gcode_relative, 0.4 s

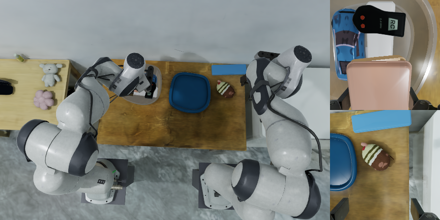R 438 -413 253, 0 14 -99, -3 -99 -14, 88. L 457 166 133, 2 18 -98, -100 5 -1, 77. Camera 69 -19 1358, 21 0 -98, 4 -100 0

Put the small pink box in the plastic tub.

T1 G91 G1 X0.0 Y0.0 Z0.0 A0.0 B0.0 C0.0 S87.8
T2 G91 G1 X0.5 Y-0.2 Z-0.8 A0.1 B0.1 C0.1 S37.8
